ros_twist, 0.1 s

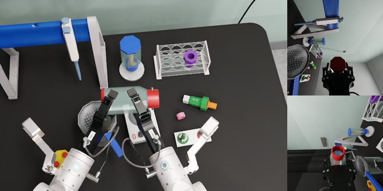R 489 -30 258, 94 33 0, 0 1 -100, 58. L 490 17 256, 84 -54 0, 0 0 100, 70. Camera 179 -19 1007, 39 -4 -92, -11 -99 0

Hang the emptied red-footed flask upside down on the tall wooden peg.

right_twist: {linear: {x: 0.000, y: 0.000, z: 0.000}, angular: {x: 0.00, y: 0.00, z: 0.00}}
right_gripper: {position: 0.045}
left_twist: {linear: {x: 0.000, y: 0.000, z: 0.000}, angular: {x: 0.00, y: 0.00, z: 0.00}}
left_gripper: {position: 0.068}
